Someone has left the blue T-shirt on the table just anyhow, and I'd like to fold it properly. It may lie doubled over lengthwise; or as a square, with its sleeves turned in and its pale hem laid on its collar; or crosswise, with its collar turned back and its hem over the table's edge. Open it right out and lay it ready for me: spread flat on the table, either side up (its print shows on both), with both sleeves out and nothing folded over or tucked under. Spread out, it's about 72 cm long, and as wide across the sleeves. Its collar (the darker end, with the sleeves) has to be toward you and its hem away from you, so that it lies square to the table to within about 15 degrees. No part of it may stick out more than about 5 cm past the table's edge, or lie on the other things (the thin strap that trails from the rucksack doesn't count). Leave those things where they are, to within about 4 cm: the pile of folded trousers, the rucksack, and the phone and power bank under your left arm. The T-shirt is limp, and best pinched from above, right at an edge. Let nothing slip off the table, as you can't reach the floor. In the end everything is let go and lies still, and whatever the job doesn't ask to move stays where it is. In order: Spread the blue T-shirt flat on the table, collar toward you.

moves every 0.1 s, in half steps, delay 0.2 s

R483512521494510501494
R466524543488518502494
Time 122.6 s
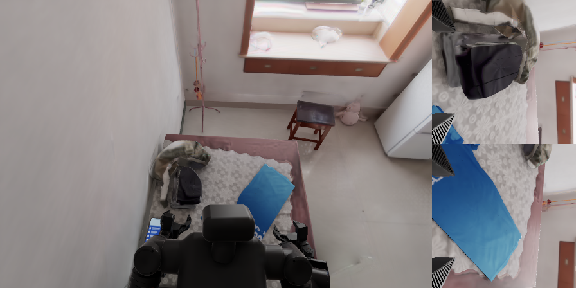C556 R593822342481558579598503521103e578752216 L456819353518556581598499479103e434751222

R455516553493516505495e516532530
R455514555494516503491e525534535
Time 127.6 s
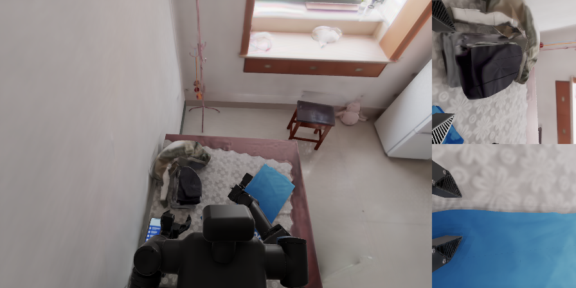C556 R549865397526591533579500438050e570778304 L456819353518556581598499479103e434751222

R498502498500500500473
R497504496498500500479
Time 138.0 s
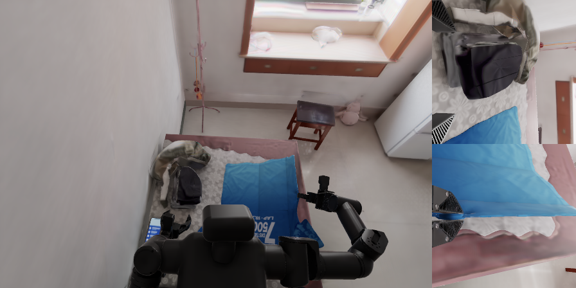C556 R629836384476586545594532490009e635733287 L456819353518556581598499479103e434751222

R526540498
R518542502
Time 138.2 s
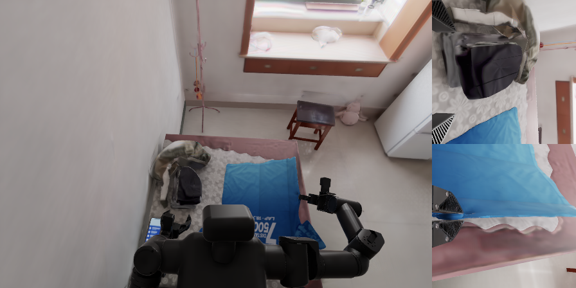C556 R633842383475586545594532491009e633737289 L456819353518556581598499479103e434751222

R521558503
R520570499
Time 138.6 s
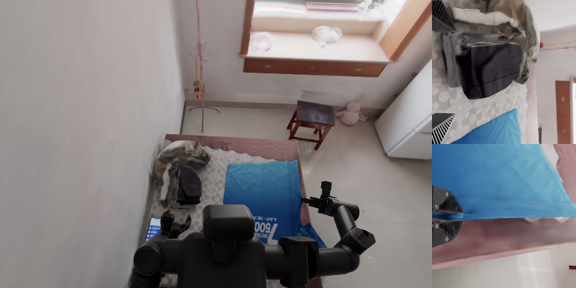C556 R638852383475586545594532491009e629744293 L456819353518556581598499479103e434751222

R444536516501500492492
R435524513499498492492
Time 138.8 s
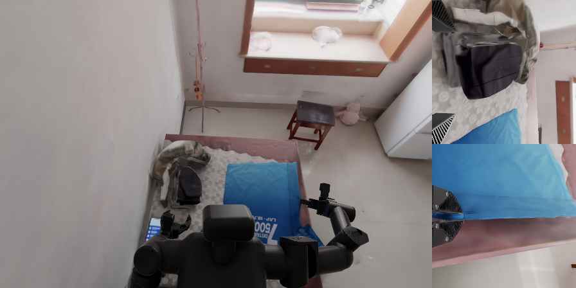C556 R637859384477586545594531490009e626748296 L456819353518556581598499479103e434751222

R443514510
R451508509500500498492e488520489
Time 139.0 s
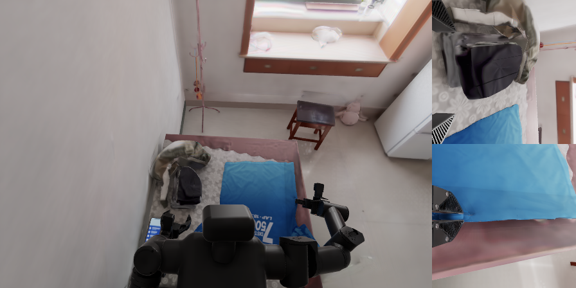C556 R632862385480587545596527489009e624750296 L456819353518556581598499479103e434751222

R474504504500500498514e492514489
R482502500
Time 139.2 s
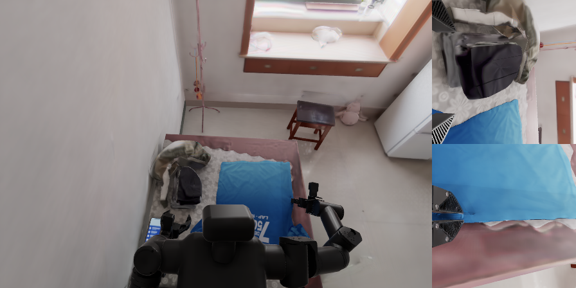C556 R627863387483588545596524490009e623752295 L456819353518556581598499479103e434751222

R498496498500500500513
R500492498500500500506
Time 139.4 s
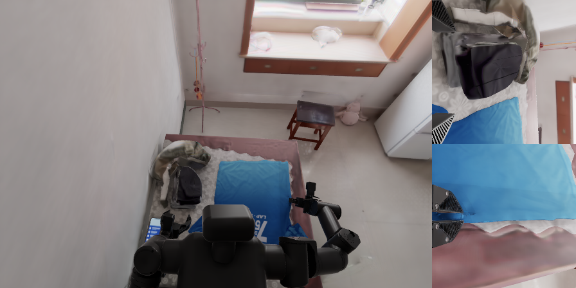C556 R625863387482587545596525490014e623752294 L456819353518556581598499479103e434751222

R507466495500500500523
R513444490500500500521
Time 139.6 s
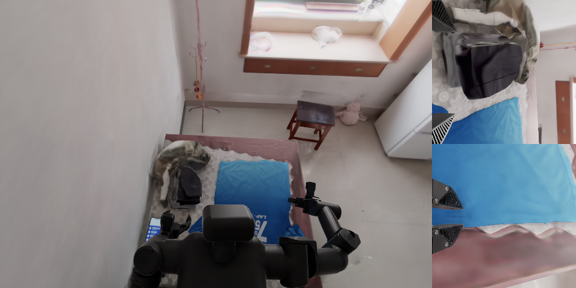C556 R624862387482587545596526490023e624752294 L456819353518556581598499479103e434751222

R527418488500500498525
R532410480498500498516
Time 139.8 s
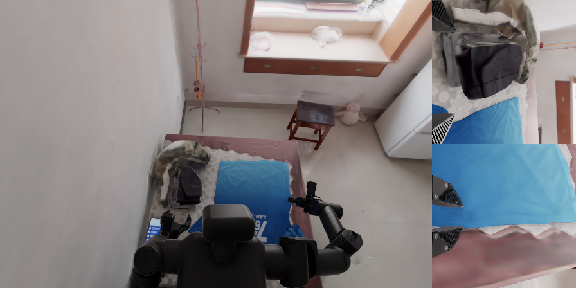C556 R625858386481587545596526490034e625750292 L456819353518556581598499479103e434751222

R539400478500498498509
R545400474
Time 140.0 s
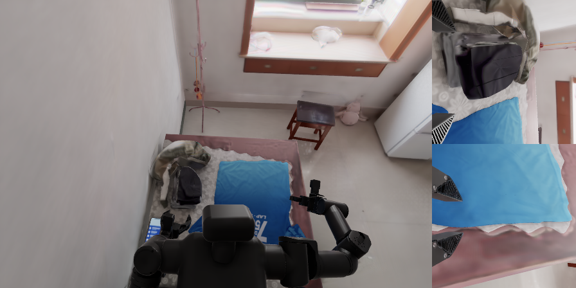C556 R628847385482587545596526489051e631742288 L456819353518556581598499479103e434751222

R530442482
R513486490
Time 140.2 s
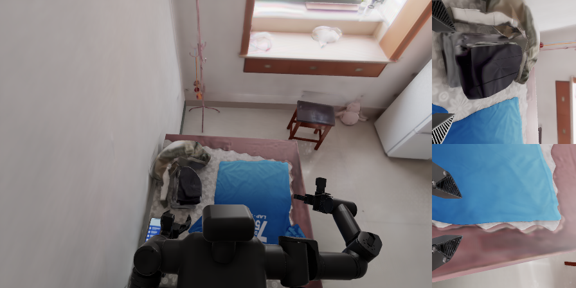C556 R631839383481587545596526490053e634736286 L456819353518556581598499479103e434751222

R495506495
R498502498
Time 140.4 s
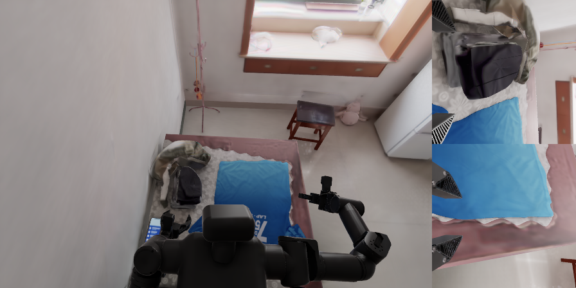C556 R634834382482587545596525490053e636731284 L456819353518556581598499479103e434751222

hold
hold
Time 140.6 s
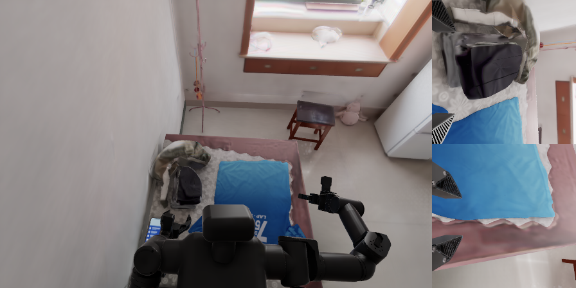C556 R634834382482588545596525490053e636731284 L456819353518556581598499479103e434751222

hold
hold
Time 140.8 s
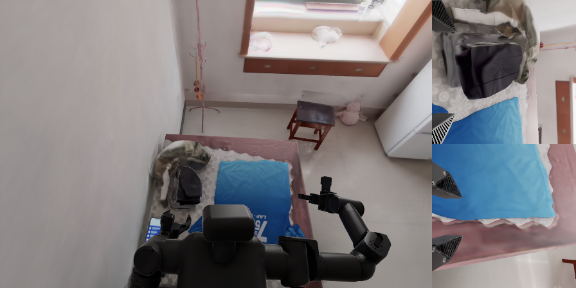C556 R634834381482588545596525490053e636731284 L456819353518556581598499479103e434751222

hold
hold
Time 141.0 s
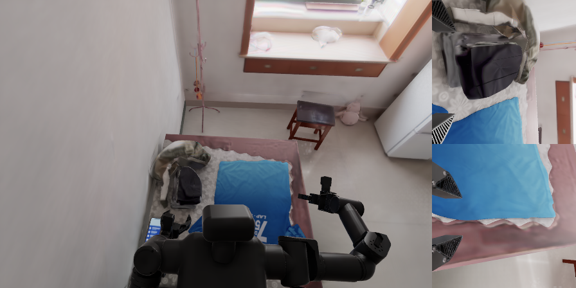C556 R634835381482588545596525490053e636731284 L456819353518556581598499479103e434751222

hold
hold
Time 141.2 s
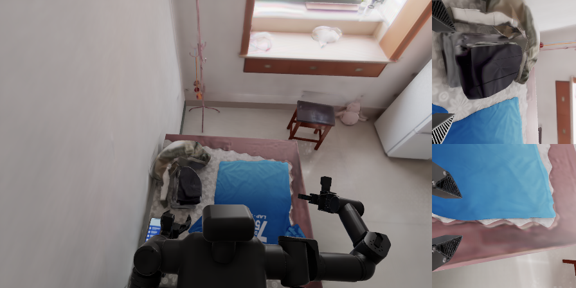C556 R634835381482588545596525490053e636731284 L456819353518556581598499479103e434751222

hold
hold
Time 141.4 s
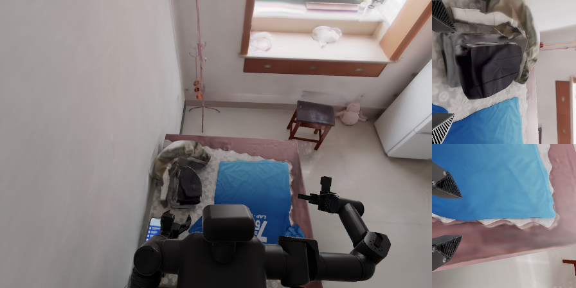C556 R634835381482588545596525490053e636731284 L456819353518556581598499479103e434751222

hold
hold
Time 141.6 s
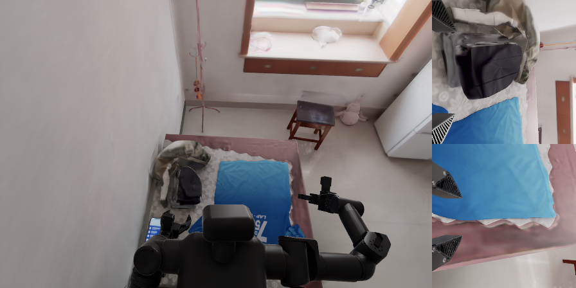C556 R634835381482588545596525490053e636731284 L456819353518556581598499479103e434751222

done
